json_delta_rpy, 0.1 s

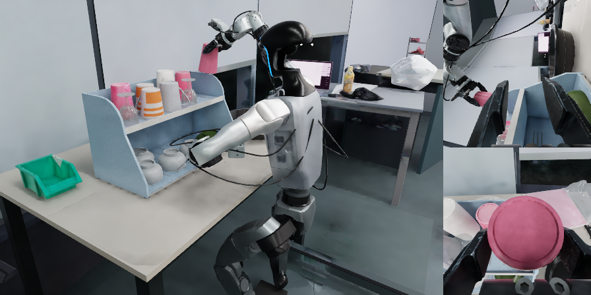R 419 -198 393, 85 -1 -53, -3 -100 -4, 64. L 198 -18 149, -4 -97 22, 12 -22 -97, 36. Camera -343 922 528, 49 -78 -37, -85 -53 0

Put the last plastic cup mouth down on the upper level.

{"right": {"position": {"x": 1.0, "y": 3.0, "z": -10.6}, "rotation": {"roll": 0.0, "pitch": 1.0, "yaw": 2.2}, "grip": 0.56}}
